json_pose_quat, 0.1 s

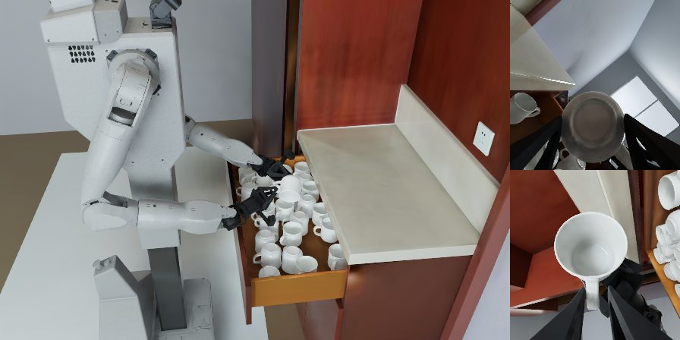R 449 -138 266, 85 52 11, -13 40 -91, 26. L 518 -84 279, 43 -88 21, -62 -12 77, 67. Base. Camera 200 -1549 1342, 10 82 -56, 99 -12 0
{"right": {"position": [0.449, -0.138, 0.266], "rotation": [0.710, -0.502, 0.442, -0.219], "gripper": 0.026}, "left": {"position": [0.518, -0.084, 0.279], "rotation": [0.662, 0.623, -0.064, 0.411], "gripper": 0.067}, "base": [0.000, 0.000, 0.000]}

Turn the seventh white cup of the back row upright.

{"right": {"position": [0.450, -0.138, 0.267], "gripper": 0.024}, "left": {"gripper": 0.026}}
